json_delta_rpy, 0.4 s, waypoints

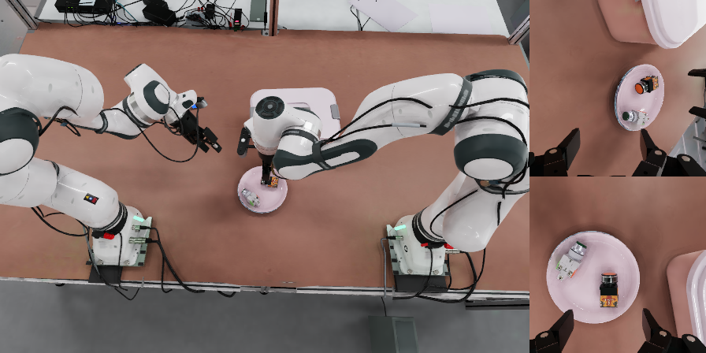R 185 7 155, 2 -1 -100, 99 -13 2, 79. L 242 205 159, -28 -57 -78, -31 -71 63, 70. Camera -271 25 1118, 40 -1 -92, 3 -100 2

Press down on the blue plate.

{"right": {"position": {"x": -4.8, "y": -6.2, "z": 6.0}, "rotation": {"roll": 0.1, "pitch": 1.2, "yaw": 0.6}}, "left": {"position": {"x": 0.0, "y": 0.4, "z": 0.0}, "rotation": {"roll": 0.0, "pitch": -0.3, "yaw": 0.0}}}
